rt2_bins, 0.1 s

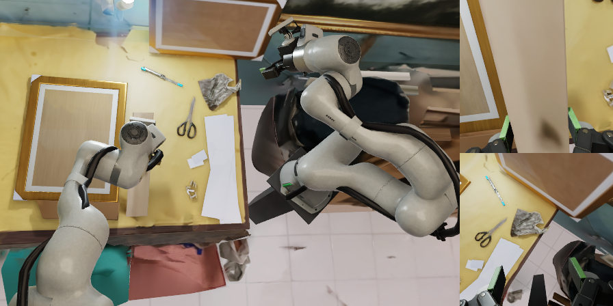R 347 -532 380, 46 0 -89, -1 -100 -1, 88. L 426 -44 137, 0 0 -100, -71 -71 0, 71. Camera 140 137 1513, 7 -30 -95, -69 -70 17

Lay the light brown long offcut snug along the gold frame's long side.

0 128 128 128 128 128 128 0 130 130 117 128 128 128 164
